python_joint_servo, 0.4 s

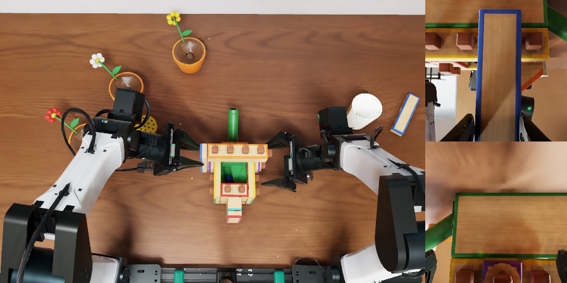R joints 5 98 44 -27 -53 101, 267 -98 67, 4 80 -60, -100 4 -1, 89. L joints -9 90 53 -41 59 -105, 262 65 152, -1 -86 -52, 100 -1 -1, 31. Camera 24 31 901, 34 0 -94, 0 -100 0
right.servo_j([0.091, 1.710, 0.762, -0.467, -0.920, 1.757])
right.gripper.move(0.089)
left.servo_j([-0.164, 1.567, 0.924, -0.720, 1.027, -1.840])
left.gripper.move(0.031)

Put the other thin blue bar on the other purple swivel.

right.servo_j([0.055, 1.697, 0.836, -0.597, -1.020, 1.658])
right.gripper.move(0.091)
left.servo_j([-0.171, 1.574, 0.906, -0.714, 1.002, -1.844])
left.gripper.move(0.000)
